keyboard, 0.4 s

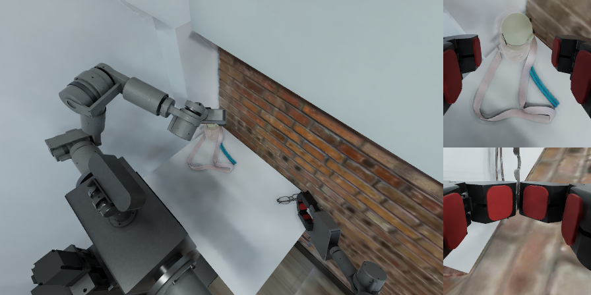R 399 1060 345, -14 52 84, -8 -86 51, 1. L -58 843 675, 5 84 55, 100 0 -9, 106. Camera 1106, 0 85 53, 100 0 0

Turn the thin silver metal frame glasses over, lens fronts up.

R> f3 x1
